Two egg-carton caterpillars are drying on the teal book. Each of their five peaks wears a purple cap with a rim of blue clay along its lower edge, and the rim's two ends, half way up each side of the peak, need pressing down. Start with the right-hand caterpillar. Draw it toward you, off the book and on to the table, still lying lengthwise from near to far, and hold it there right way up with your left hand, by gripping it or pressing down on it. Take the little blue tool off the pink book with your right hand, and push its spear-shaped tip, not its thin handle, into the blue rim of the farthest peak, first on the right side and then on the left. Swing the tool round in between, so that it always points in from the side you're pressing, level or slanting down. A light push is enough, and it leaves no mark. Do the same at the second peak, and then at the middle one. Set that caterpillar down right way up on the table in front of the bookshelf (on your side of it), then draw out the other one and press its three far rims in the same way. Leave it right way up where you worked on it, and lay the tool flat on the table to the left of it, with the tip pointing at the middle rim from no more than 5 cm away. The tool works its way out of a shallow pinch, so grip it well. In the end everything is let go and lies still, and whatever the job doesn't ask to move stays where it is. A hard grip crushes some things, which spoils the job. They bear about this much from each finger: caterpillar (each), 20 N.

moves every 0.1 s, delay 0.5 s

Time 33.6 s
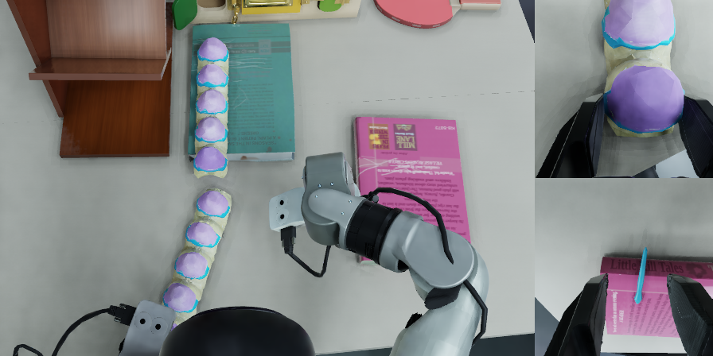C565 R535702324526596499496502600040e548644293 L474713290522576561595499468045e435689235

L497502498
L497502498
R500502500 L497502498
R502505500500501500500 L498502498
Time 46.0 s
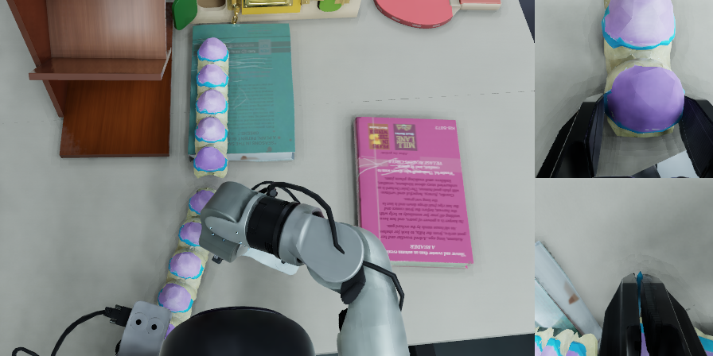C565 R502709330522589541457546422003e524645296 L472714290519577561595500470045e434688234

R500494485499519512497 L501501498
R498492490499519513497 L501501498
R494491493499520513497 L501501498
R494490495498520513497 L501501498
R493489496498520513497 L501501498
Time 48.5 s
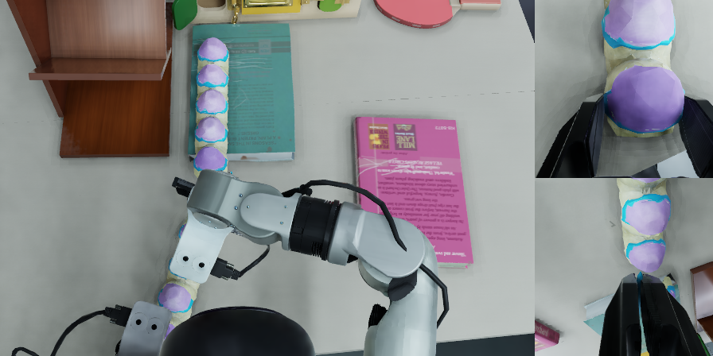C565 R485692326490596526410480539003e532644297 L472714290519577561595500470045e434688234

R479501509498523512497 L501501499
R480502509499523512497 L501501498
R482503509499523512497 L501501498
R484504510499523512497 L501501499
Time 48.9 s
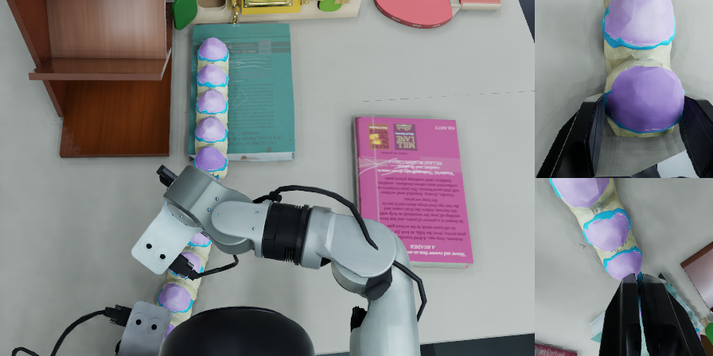C565 R477692327485595528423471557003e526645296 L472714290519577561595500470045e434688234

R485504510498522511497 L501501498
R491503508498516507497 L501501498
R495502508499515506497 L501501499
R495502507499513506497 L501501498
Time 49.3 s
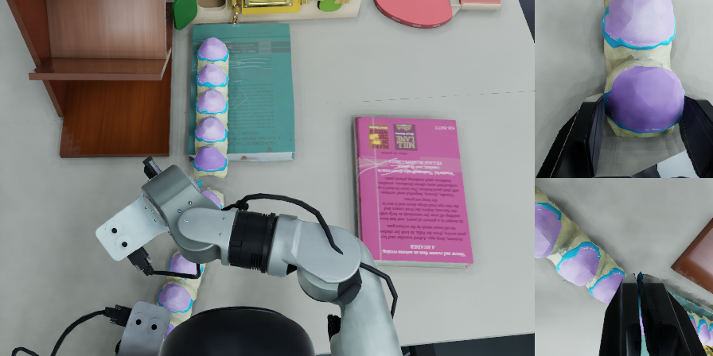C565 R469693328480593531444463574003e517648295 L472714290519577561595500470045e434688234

R494502505499512506497 L501501498
R496502505499510505497 L501501498
R496502505500510505497 L501501498
R495502506500511506497 L501501498
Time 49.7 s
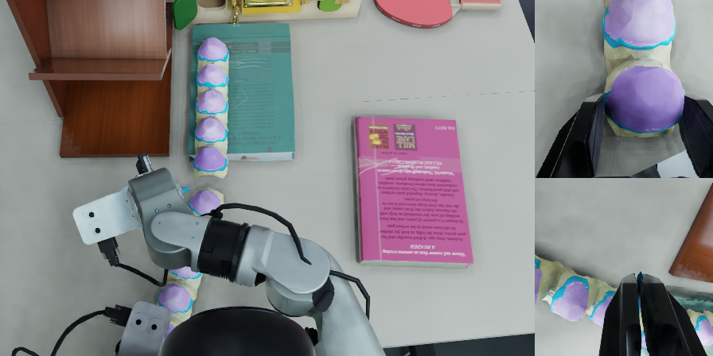C565 R463695330477591535466459585003e510651292 L472714290519577561595500470045e434688234

R495502506500512506497 L501501498
R498501505499509504497 L501501499
R501500504499505502497 L501501499
R501500502 L501501498
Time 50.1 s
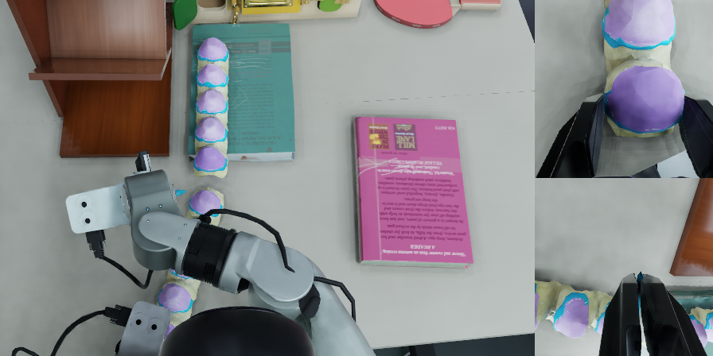C565 R461696332476590537478458588003e506652290 L472714290519577561595500470045e434688234

L501501498
L501501498
L501501498
L501501499
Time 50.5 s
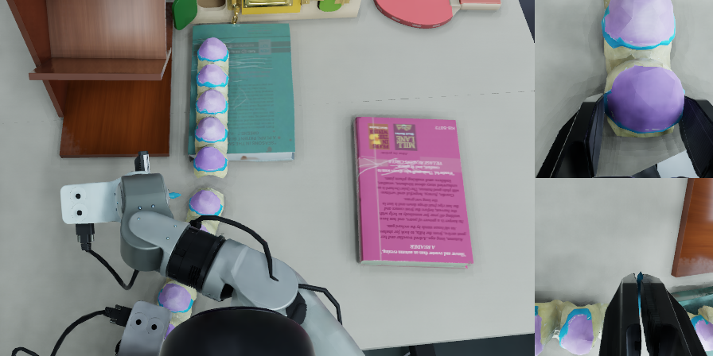C565 R460696333476589539490458590003e503652288 L472714290519577561595500470045e434688234

L501501499
L501501498
R498511502500503500497 L501501498
R496523503500506500497 L501501498
R498520503500506500497 L501501498
R508518507500506501497 L501501499
R511517509500505500497 L501501498
R507517505499503500497 L501501498
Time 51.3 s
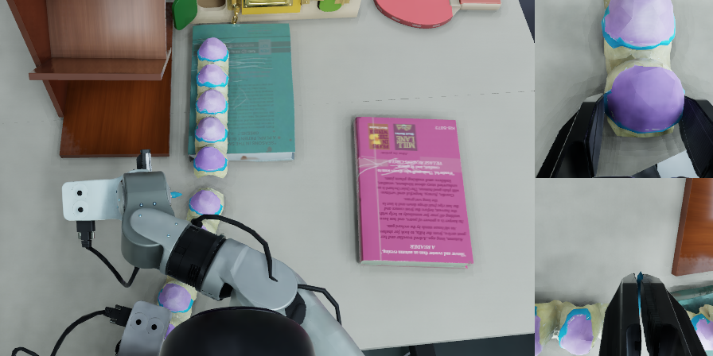C565 R459697333476589539491458590003e501652286 L472714290519577561595500470045e434688234

R509511504 L501501498
R509508503 L501501498
R511506504 L501501498
R509504503 L501501498
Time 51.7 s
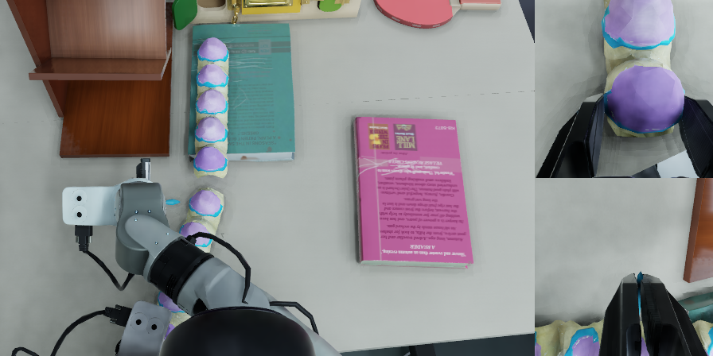C565 R459704333477589540496458591003e496653281 L472714290519577561595500470045e434688234

R509502501 L501501498
R511501500e531515521 L501501499
R512500500e534517523 L501501498
R515496505503502501497e547519533 L501501498
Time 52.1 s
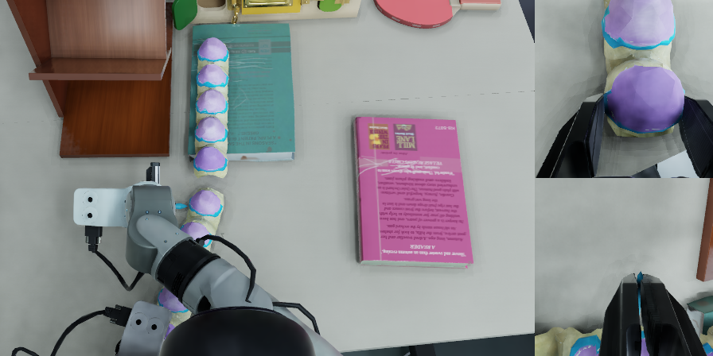C565 R461707334477589539498459591003e497655281 L472714290519577561595500470045e434688234

R512492510504502501497e562513551
R507492506504501500497e559499552
R506492505504501499497e553485552
R505492506504501499497e547475550
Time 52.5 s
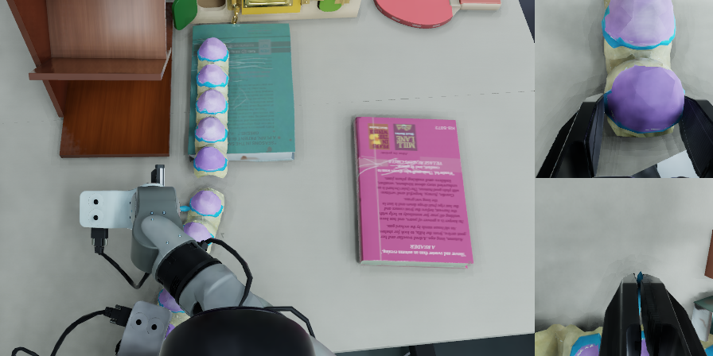C565 R463709332478590537496461592003e496657279 L472714290520577561595500470045e434688234

R504493507504501499497e544471549
R504495507503502499497e543470549
R504495506503502500497e543470549
R505495506503502500497e543471548
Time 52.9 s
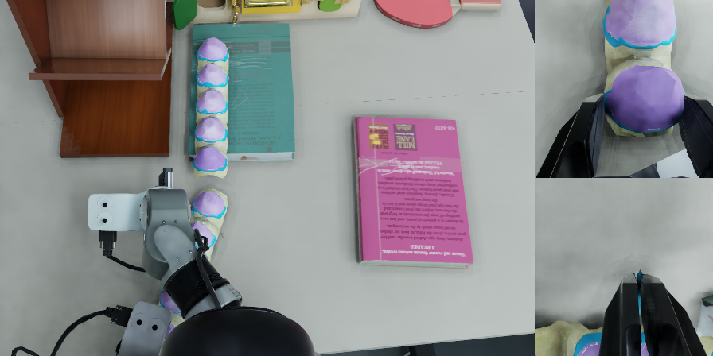C565 R465709333476590537496461592003e497666276 L473714290520577561595499469045e434688234

R504495506503501500497e543471548
R504497505e543469548
R503498504e543469549
R503498503e542469548
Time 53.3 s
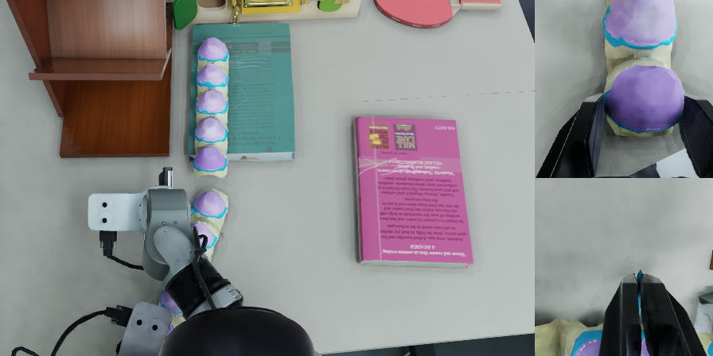C565 R465709333476590537496461592003e497667277 L473714290520577561595499469045e434688234

R502499503e542469548
R502499502e542469548
Re542469548
R500502499e542469548
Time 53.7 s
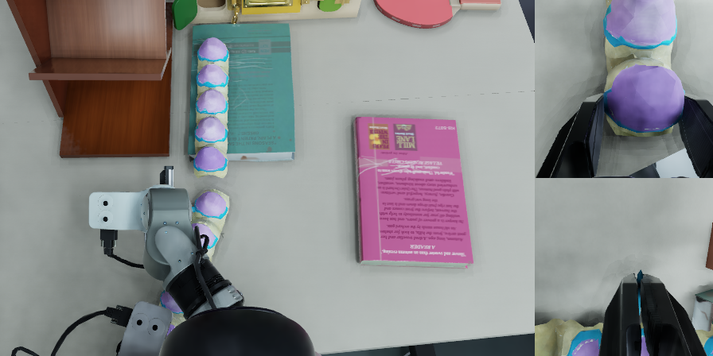C565 R465708333476589539497459591003e498667276 L473714290521577561595499469045e434688234

Re542469548
R500502499e542469548
R500502499e542469548
Re542469548
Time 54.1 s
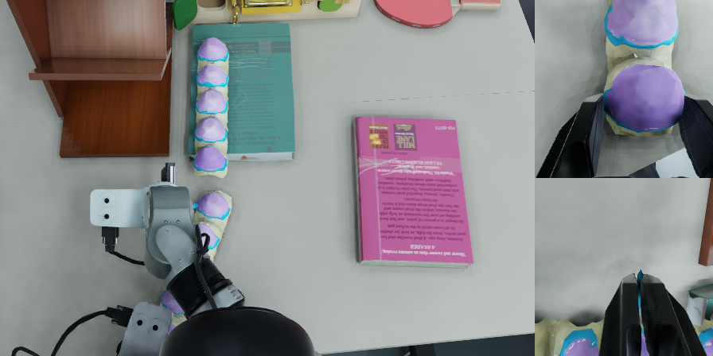C565 R466707334477589540497458591003e498667277 L473714290521577561595499469045e434688234

Re542469548
R492497497
R484493496
R483482494
R483478488496498501497
R489473489496499501497
R491469491497498501497e491482496
R493468492497498501497e492481496
R495466495
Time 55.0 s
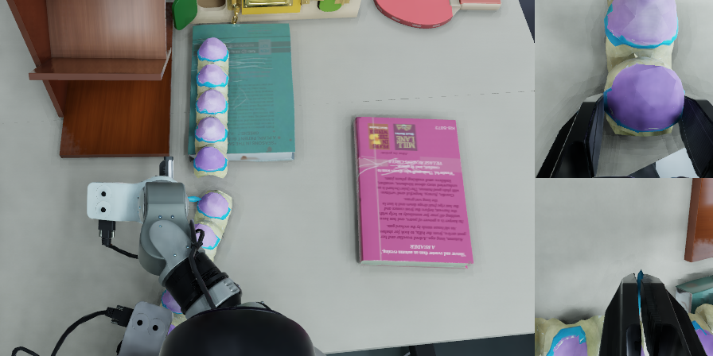C565 R464703336479588543499455589003e497663278 L473714290521577561595499469045e434688234

R495480494497498500497
R497495494497498500497
R496504493497498500497
R495502494
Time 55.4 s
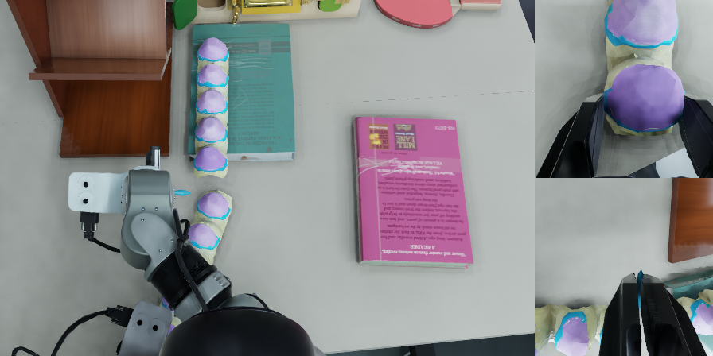C565 R462692335478588542499457590003e495657278 L473714290521577561595499469045e434688234

R495500495
R495500495
R496500496
R497499498
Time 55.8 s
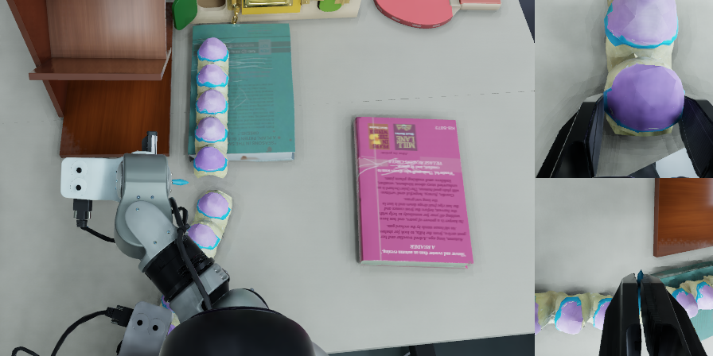C565 R462687335478589541500458591003e494653278 L473714290521577561595499469045e434688234

R498499499
hold
hold
hold
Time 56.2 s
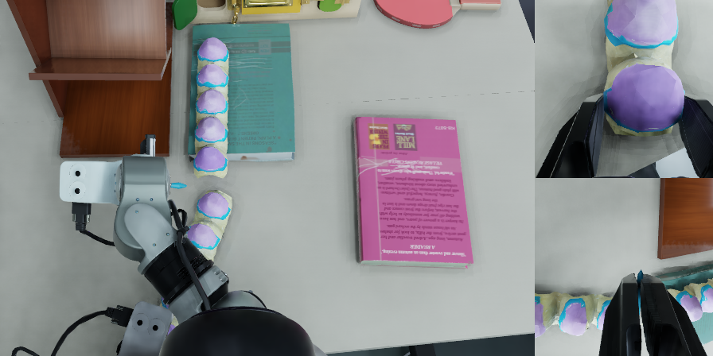C565 R461687334478589540499459591003e494654278 L473714290521577561595499469045e434688234

R501501500500499499497e500500501
R503501503501497497497e502499502
R506501507502495494497e503497505
R510501512504492490497e506494508
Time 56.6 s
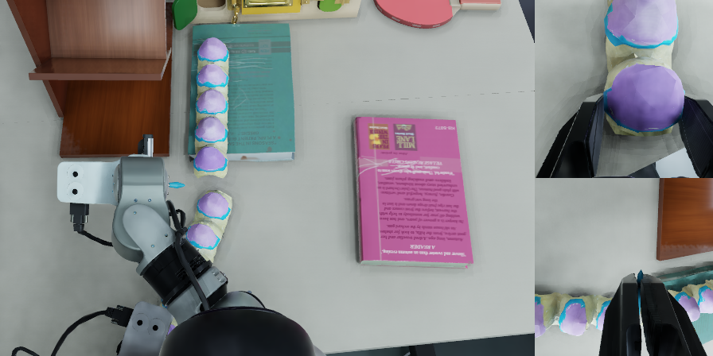C565 R461687334478589540498458591003e494653278 L473714290521577561595499469045e434688234

R513500515505489487497e507491510
R514500516506485484497e509489511
R515500516505482482497e511486512
R514502515504478480497e513484513
R513504510502475479497e515481514
R513507506500471479497e516482513
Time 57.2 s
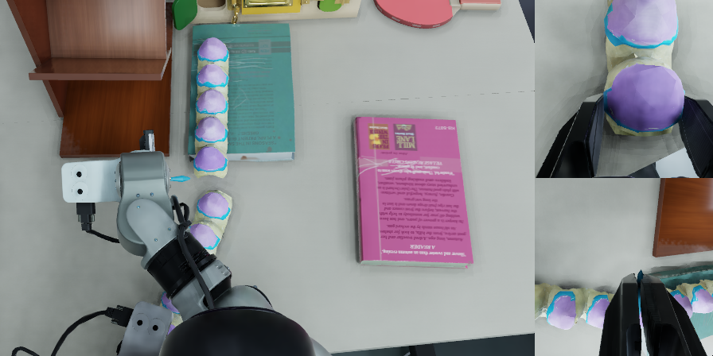C565 R464687337483589541486456589003e496652280 L473714290521577561595499469045e434688234

R512508500498468479497e518481512
R512508495497466480497e520479512
R512508487495464480497e523477511
R510510479492461482497e523479509
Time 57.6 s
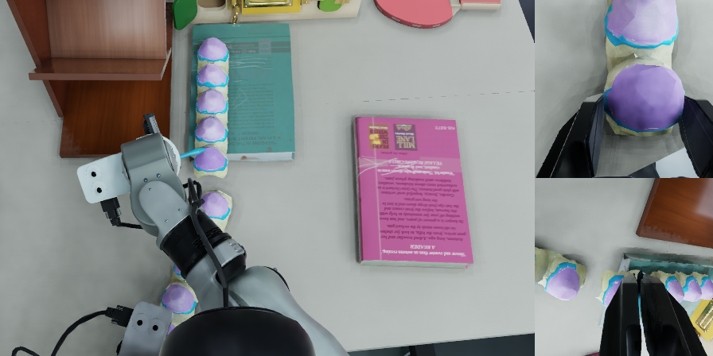C565 R470687343493589544456457579003e500647285 L473714290521577561595499469045e434688234

R508509471490458483497e522480506
R511507465489458484497e523479504
R514506459488459485497e524479503
R515505455487459486497e524481501
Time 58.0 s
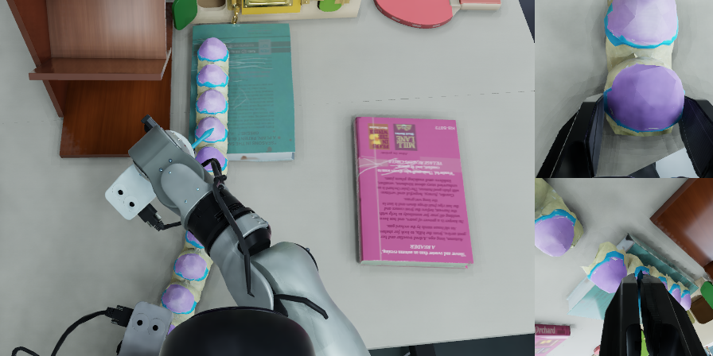C565 R477690344500591541422475557003e506641289 L473714290521577561595499469045e434688234

R518503453487459487497e523482499
R520500453488460488497e523483498
R523498454488462488497e522485497
R524496458489465489497e520487496
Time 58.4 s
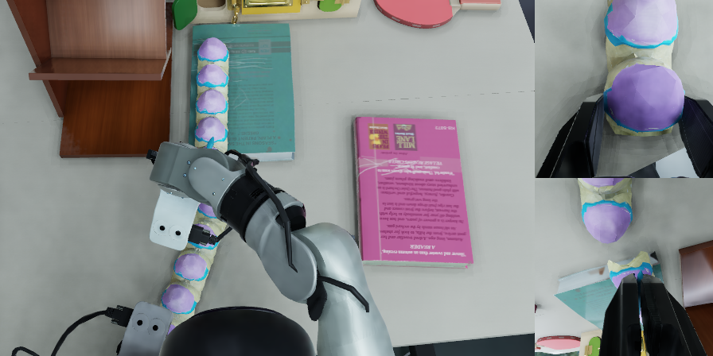C565 R484692334503595530401499515003e515634292 L473714290521577561595499469045e434688234

R523495461490468490497e518488495
R522494466492471491497e516490495
R519494471493475492497e513492496
R516494478495479493497e510494496
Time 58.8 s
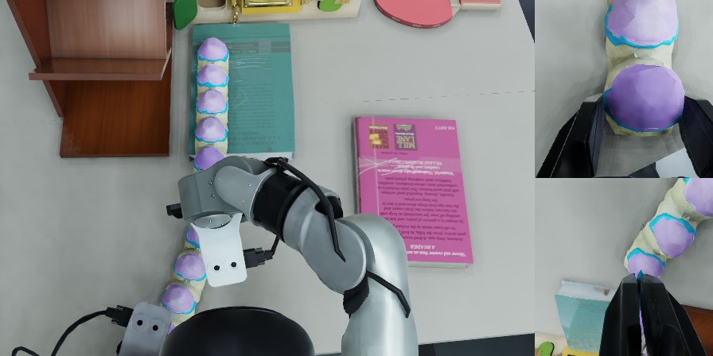C565 R494693321509598519406515470003e524627292 L473714290521577561595499469045e434688234

R511495483496484495497e507496497
R505496489497489498497e505497498
R499498493498494500497e502499499
R496498496499497501497
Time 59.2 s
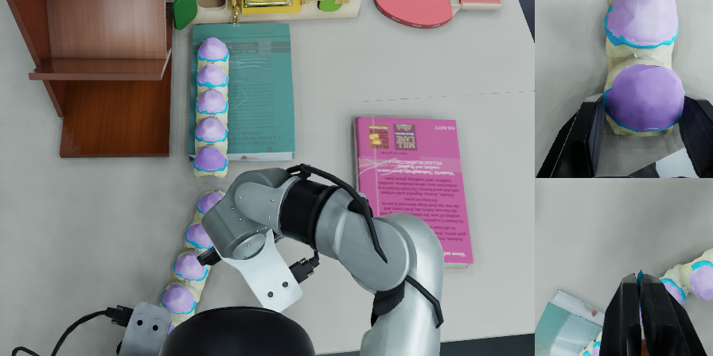C565 R504691310517598514423521440003e530624291 L473714290521577561595499469045e434688234

R495498497
R494498497
R494498497
R495499498
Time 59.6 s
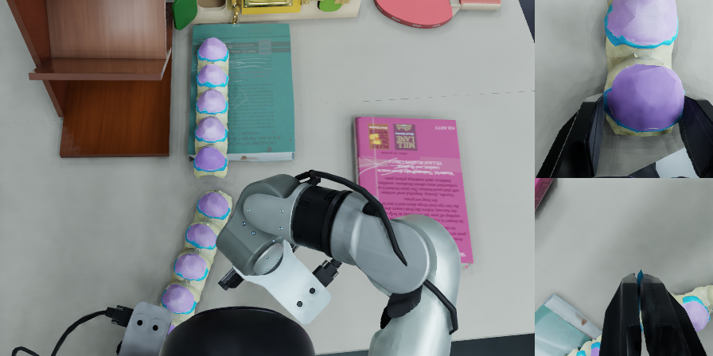C565 R509690307521597513433524430003e532622290 L473714290521577561595499469045e434688234

R497499498
R498500499
hold
hold
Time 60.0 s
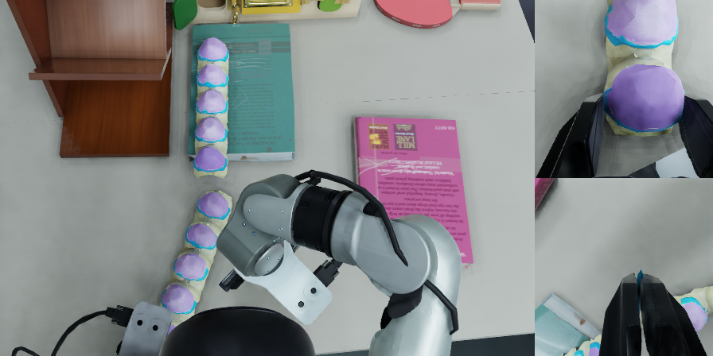C565 R508690306520597513433523429003e532622290 L473714290521577561595499469045e434688234

hold
hold
R501512504502495500497
R501524508504490499497
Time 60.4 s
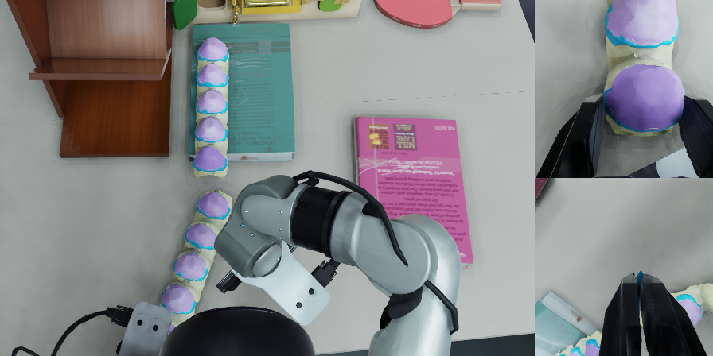C565 R507690306519597512434522428003e532624291 L473714290521577561595499469045e434688234

R501533513506486499497
R500534516507484499497
R499531517507485499497
R498526516507487500497
R497519513506490500497
R494511513504494500497
R490506512503497500497
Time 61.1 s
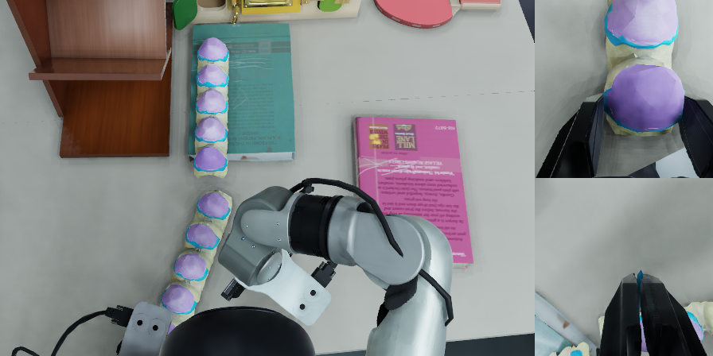C565 R508700308518597517443525421003e533630293 L473714290521577561595499469045e434688234

R491504511
R495503508
R495502507
R494501506
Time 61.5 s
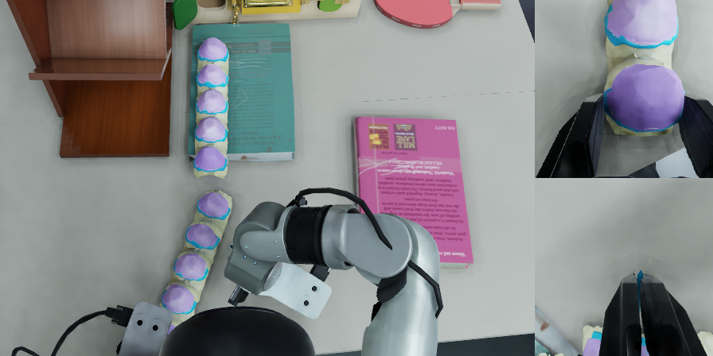C565 R507708312516596525454529416003e532636296 L473714290521577560595499469045e434688234

R493501506
R496500505
R496500505
R496500505
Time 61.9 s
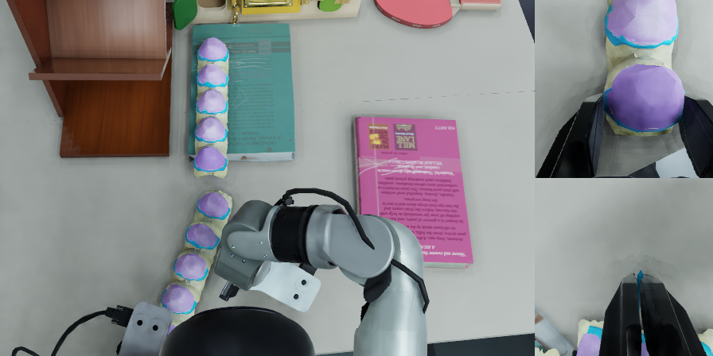C565 R504710314516595526454530416003e528638296 L473714290521577561595499469045e434688234

R496500504
R497500504
R497499503
R498499503
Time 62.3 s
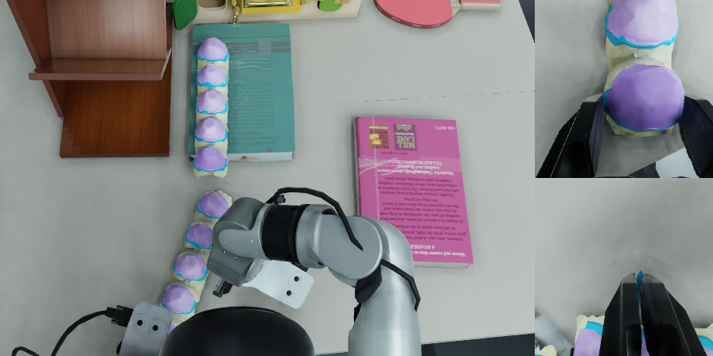C565 R502710315516595526454530416003e526639296 L473714290521577561595499469045e434688234

R498500502
R498500502
R498500502
R498500502
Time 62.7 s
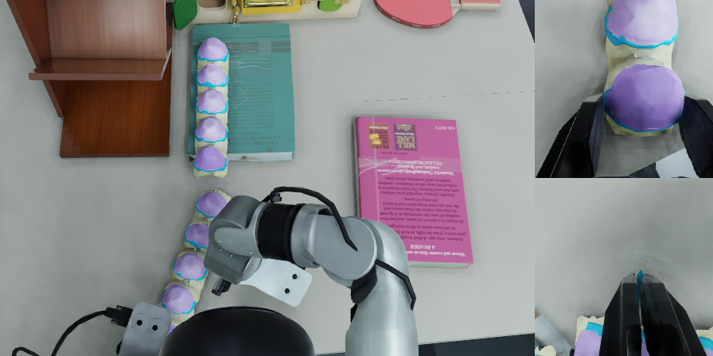C565 R502710316517595525455530416003e525639296 L473714290520577561595499469045e434688234

hold
hold
hold
hold
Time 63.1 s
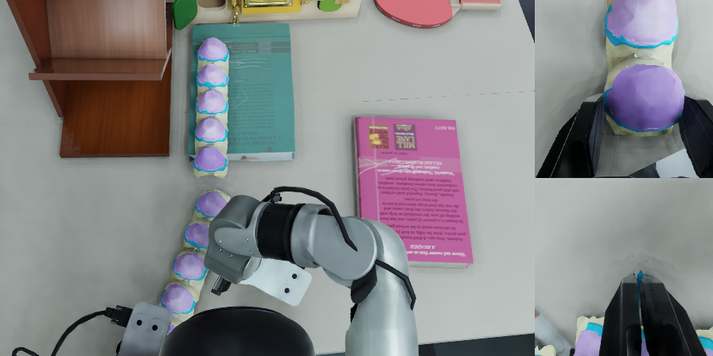C565 R502710316517595526455531416003e525639296 L473714290520577561595499469045e434688234

R503499493499505502497
R507498486498511504497
R509495479496517505497
R510493477495520505497
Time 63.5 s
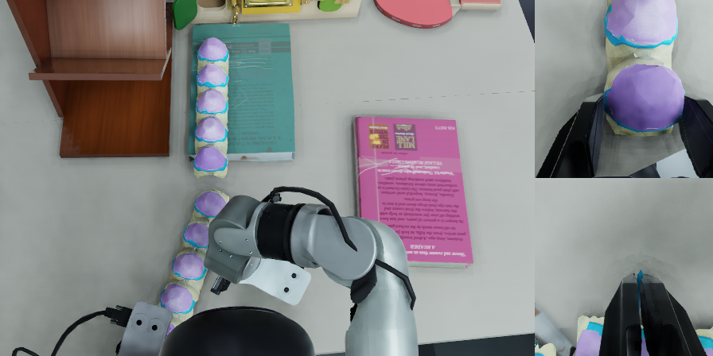C565 R501710316516595526455531416003e526639296 L472714290520577561595500470045e434688234

R503490483495522505497
R496487488495522506497
R492486492495522506497
R491485494495523506497
R489484496495523506497
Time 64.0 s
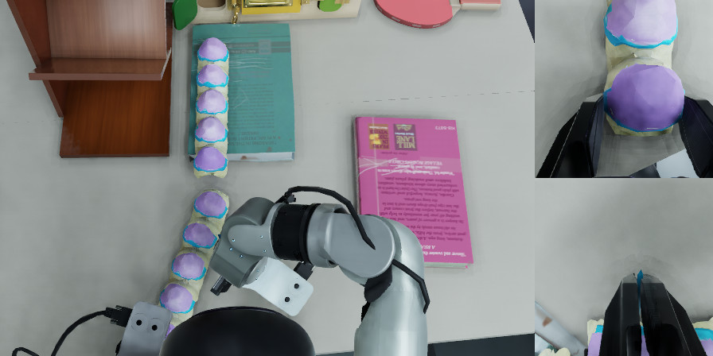C565 R503708313514596523439526425003e530637296 L472714290520577561595500470045e434688234

R487484498495523506497
R486484499495523506497
R484484499496523506497
R483485499496523506497
